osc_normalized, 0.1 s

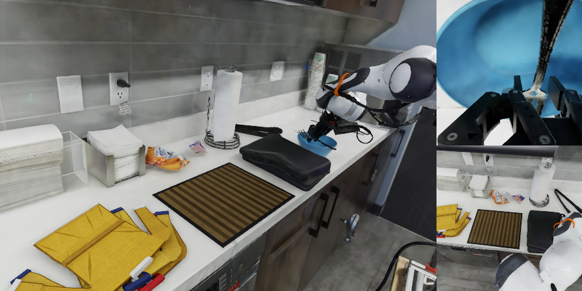R 548 -638 65, 41 -18 -89, 41 91 0, 36. Camera 181 638 538, 52 -75 -41, -79 -60 11

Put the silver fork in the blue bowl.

[-0.002, 0.002, 0.014, 0.000, 0.000, 0.000, 0.20]
